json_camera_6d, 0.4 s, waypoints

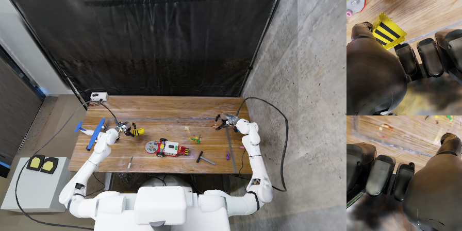R 317 70 1310, -35 56 75, -14 76 -63, 66, tips -35 -124 241, -33 -202 243, -7 -144 142, 13 -146 138, 32 -150 128. L -287 127 1354, 32 56 77, -15 -77 62, 47, tips -37 141 234, -38 201 235, -12 152 144, 5 158 133, 24 162 123. Camera 1373, 2 -55 -83
{"right": {"position": [0.317, 0.070, 1.310], "rotation": [0.924, 0.331, 0.190, -0.143, 0.763, -0.631], "gripper": 0.066, "thumb": [-0.035, -0.124, 0.241], "index": [-0.033, -0.202, 0.243], "middle": [-0.007, -0.144, 0.142], "ring": [0.013, -0.146, 0.138], "little": [0.032, -0.150, 0.128]}, "left": {"position": [-0.287, 0.127, 1.354], "rotation": [-0.936, 0.316, 0.158, -0.155, -0.769, 0.621], "gripper": 0.047, "thumb": [-0.037, 0.141, 0.234], "index": [-0.038, 0.201, 0.235], "middle": [-0.012, 0.152, 0.144], "ring": [0.005, 0.158, 0.133], "little": [0.024, 0.162, 0.123]}}

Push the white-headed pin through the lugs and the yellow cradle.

{"right": {"position": [0.264, 0.080, 1.285], "rotation": [0.953, 0.197, 0.229, -0.024, 0.805, -0.593], "gripper": 0.029, "thumb": [-0.027, -0.143, 0.238], "index": [-0.026, -0.179, 0.240], "middle": [-0.007, -0.144, 0.142], "ring": [0.013, -0.146, 0.138], "little": [0.032, -0.150, 0.128]}, "left": {"position": [-0.287, 0.127, 1.354], "rotation": [-0.936, 0.315, 0.159, -0.154, -0.770, 0.620], "gripper": 0.000, "thumb": [-0.037, 0.141, 0.234], "index": [-0.038, 0.201, 0.235], "middle": [-0.012, 0.152, 0.144], "ring": [0.005, 0.158, 0.133], "little": [0.024, 0.162, 0.123]}}
